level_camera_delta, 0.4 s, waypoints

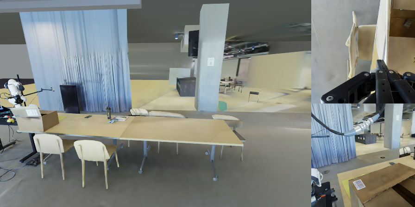R -2102 660 2208, 29 96 -7, 9 4 100, 0. Camera 1130, 0 27 96, 100 0 0

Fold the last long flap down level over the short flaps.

R516556493505497498500
